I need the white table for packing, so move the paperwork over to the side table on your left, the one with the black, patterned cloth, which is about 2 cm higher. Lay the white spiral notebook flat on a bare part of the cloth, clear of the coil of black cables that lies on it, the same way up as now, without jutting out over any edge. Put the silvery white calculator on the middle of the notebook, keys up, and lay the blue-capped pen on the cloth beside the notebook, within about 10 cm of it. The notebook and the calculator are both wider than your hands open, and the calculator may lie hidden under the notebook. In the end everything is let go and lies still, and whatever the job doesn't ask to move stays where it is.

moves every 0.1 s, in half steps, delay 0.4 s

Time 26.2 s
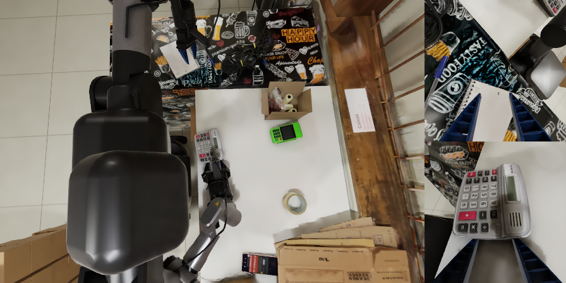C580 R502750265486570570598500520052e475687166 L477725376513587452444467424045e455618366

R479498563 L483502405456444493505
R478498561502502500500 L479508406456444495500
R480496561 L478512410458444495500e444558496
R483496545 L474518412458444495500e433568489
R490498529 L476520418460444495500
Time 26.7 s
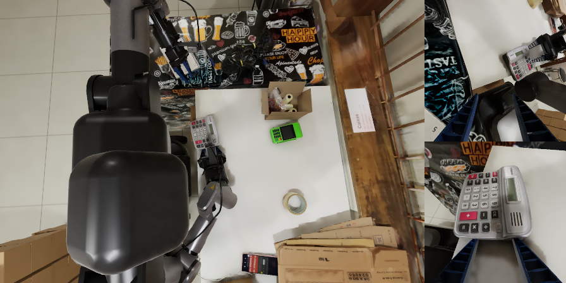C580 R497750282484567572598500522052e475690177 L476723352548563439480440422054e449621366

R497500512e520494497 L474526418462446495500
R500498504e525492490 L476526418462444493500
L475528422460444495500e404588435
L475532426462446495500e398582416
L480540444470446494500
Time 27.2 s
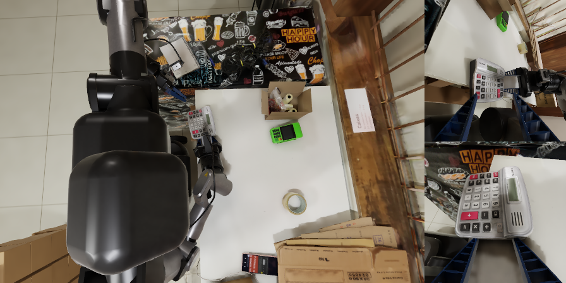C580 R493750293485567573598500521052e474691185 L471726329579539452509416447055e436638363

L485546455474446494500
Re521494489 L492552469478450492500
Re523492490 L496556476480454493500e449566372
L497542490490466495500e465542399
L494528496496476500500
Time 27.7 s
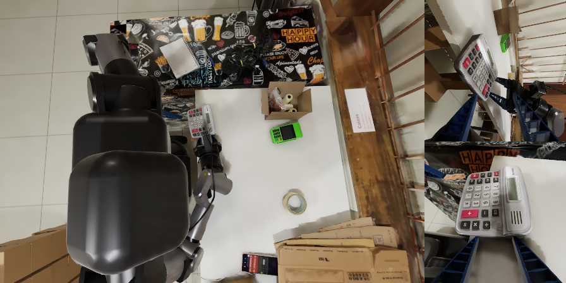C580 R493750293485567573598500521052e477690184 L466735311596523486521404484055e416659345

L496514502498488500500
L498504502
L500500506
hold
hold
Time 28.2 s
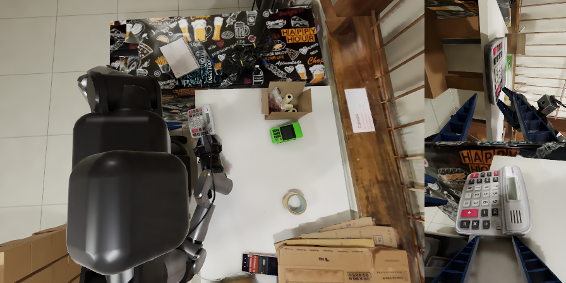C580 R493750292485567573598500521052e480689183 L466745306597519512519402503055e407672323

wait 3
R501500492 L506502502
R503498482 L514504503
R509488459 L532506504
R516480439 L544508507e494496496
R530462418 L546506507e491496491
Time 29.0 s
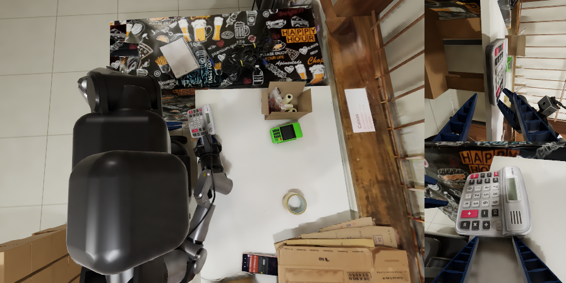C580 R493750292485567573598500521052e480689182 L466745307597519513519402503055e407673321

R541444409 L537506511
R549434405 L538506507500500500495
R551434405 L540506505500502500495
R549436407 L530504504e499502492
R549438409 L520502503e493502483
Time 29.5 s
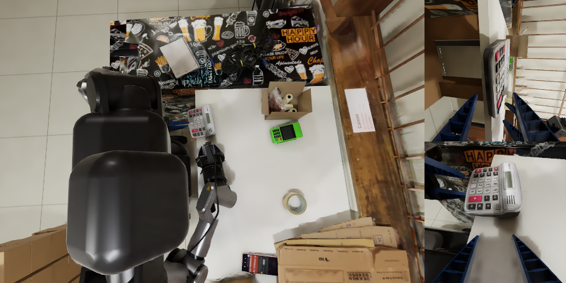C580 R497743279484567573598500521052e481686170 L474747308597519513519402503055e407673321

R537456432 L508502503
R527472456
R509488481
R505496492
hold
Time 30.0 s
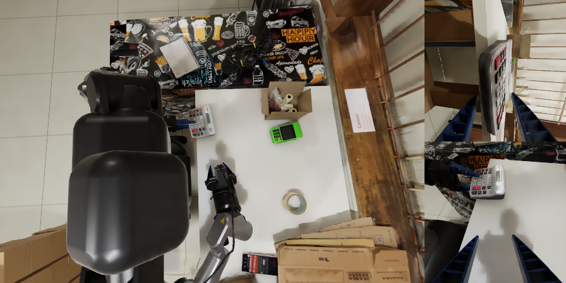C580 R508727256484566573598500521052e485676152 L481748309597519512519402503051e407673321

hold
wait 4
L500500500500500500460
L500500500500500500460
L500500500500500500463
L500500500500500500480
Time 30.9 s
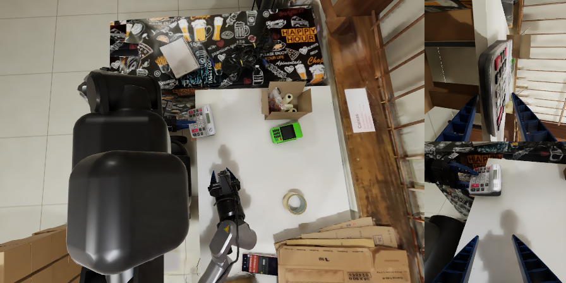C580 R510725252485567573598500521052e485673148 L481748309597519512519402503051e407673321

L498502500500500500480
L498502500500500500480
hold
hold
hold
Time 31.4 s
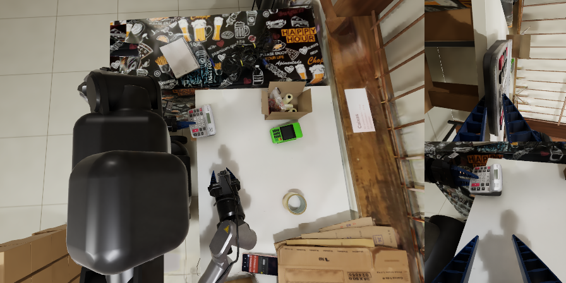C580 R510725252485567573598500521052e485673148 L481748309597519512519402503021e407673321

hold
L498488502
L498476504
L497448512
L497428520500498500482
L497420548498494502484e458422533
L497426568496492504484e463416535
L497434600498490506484
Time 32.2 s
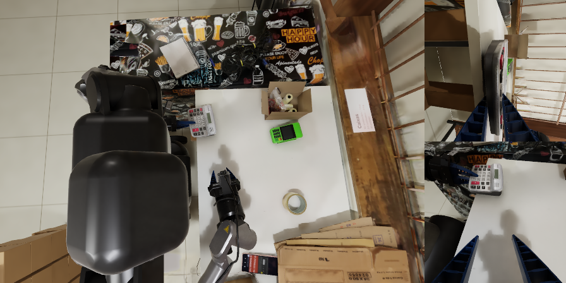C580 R510725252485567573598500521052e485673148 L481744309597519512519402503018e405670323

L498444614495490508490
L493450622495490508490
L488456617495490508490
L478468617495490508490e508434533
L472476614497490508490e508444523
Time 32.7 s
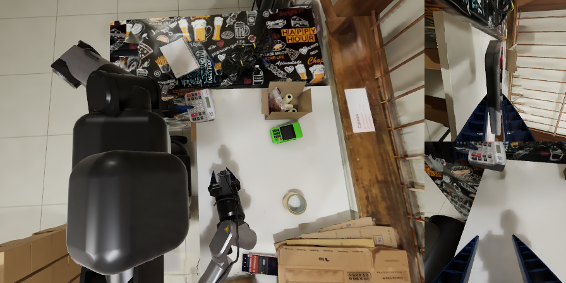C580 R510725252485567573598500521052e485673148 L480728326595525517524403507017e398651333

L458488617499490508490
L450498615497490508490
L442508614497492508490
L440510612498492506490
L442512606498492506490e506516504
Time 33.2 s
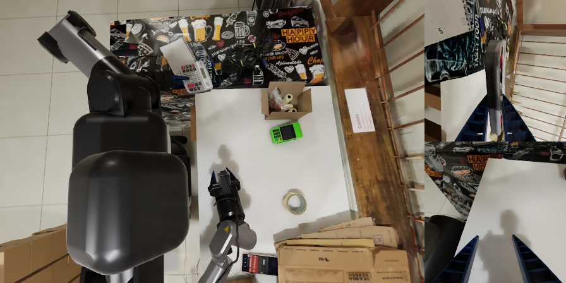C580 R510725252485567573598500521052e485673148 L474721356591533525530406515017e401635344

L445512600497494508490e504524500
L461508575500494504490
L476504548
L493500518
L500498504
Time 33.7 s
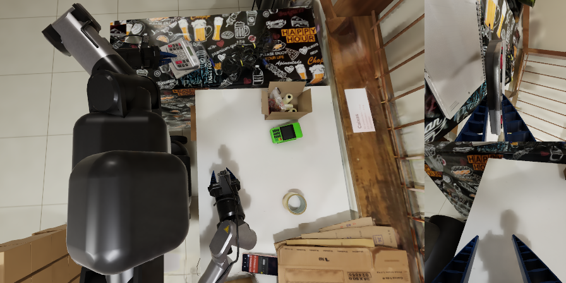C580 R510725252485567573598500521052e485673148 L459724385586541531535409523017e404634348

L506496496
L504498496
L504498496
L504498498
hold
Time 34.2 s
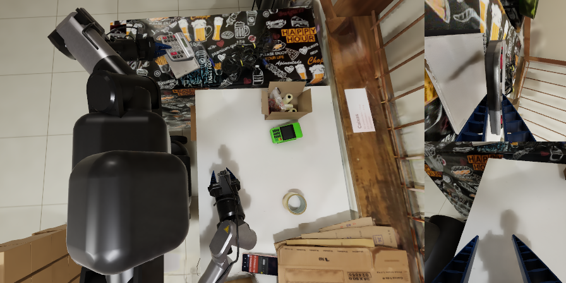C580 R510725252485567573598500521052e485673148 L454725394584542533536410523017e405637348

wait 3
L502504500
L504510498500500502490
L506522498
L510532499
L508528499
L506518498
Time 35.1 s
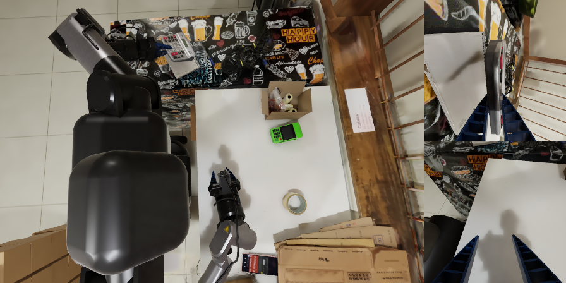C580 R510725252485567573598500521052e485673148 L454725393585542533536410523017e405638347

L502510500
L500504500
hold
hold
L498502500500500502509
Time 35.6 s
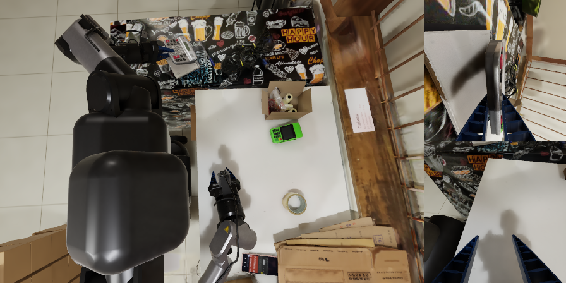C580 R510725252485567573598500521052e485673148 L456731393584542533536410523017e406643347

hold
L496504500500500500518
L494506500500500500518
L494510496500500500532
L494510496500500500523
L485508491500500500522
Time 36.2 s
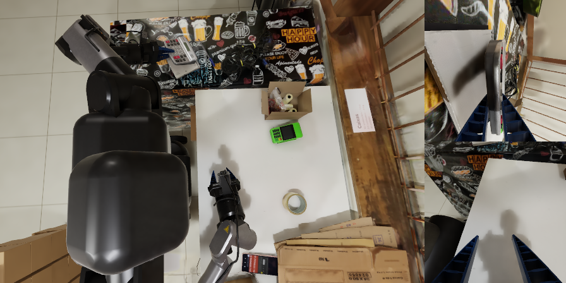C580 R510725252485567573598500521052e485673148 L456731393584543533537410523020e406643347

L477506486500500500512
L465504481498500502506
L457502479
L452502476
L452502474
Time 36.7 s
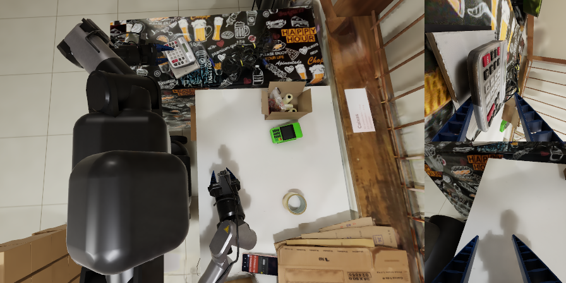C580 R510725252485567573598500521052e485673148 L453733392585542533536410523062e406646345

L463478479
L475452482e469444488
L487430487e471420492
L491420489
L495440492
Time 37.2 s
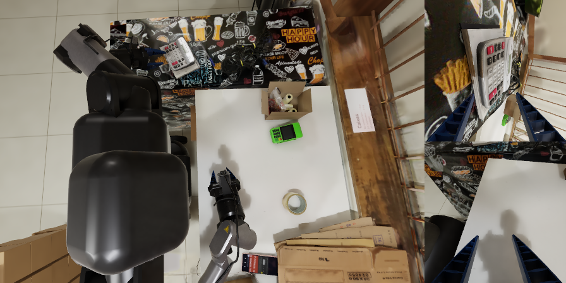C580 R510725252485567573598500521052e485673148 L444732386584543532537410524065e402645342

L496462494
L498482498
L500494500
L500498502
hold
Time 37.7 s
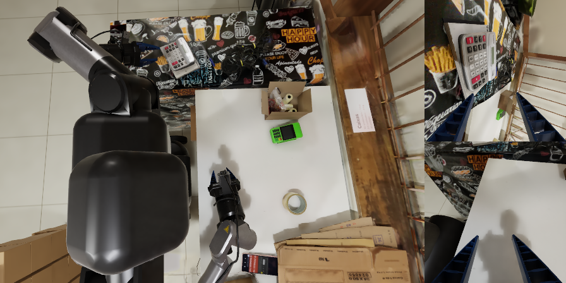C580 R510725252485567573598500521052e485673148 L441717383584543532537410524065e398629341

Le494502494
Le494502494
hold
hold
hold
hold
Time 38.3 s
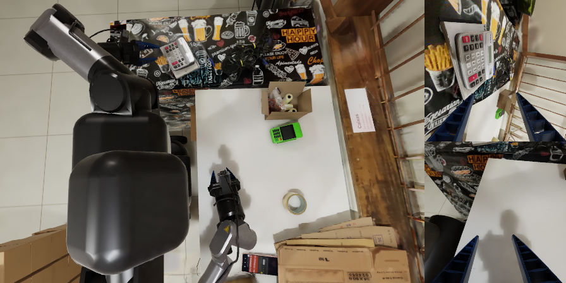C580 R510725252485567573598500521052e485673148 L441716383584543532537410524065e397627341

hold
hold
hold
hold
hold
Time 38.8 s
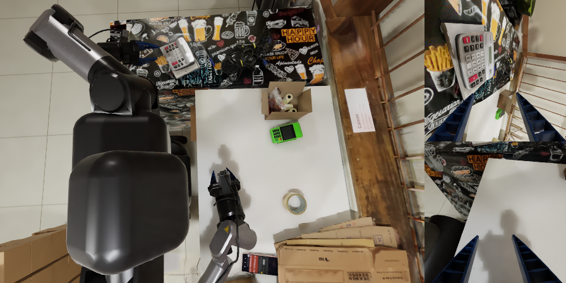C580 R510725252485567573598500521052e485673148 L441716383584543532537410524065e397627340

done
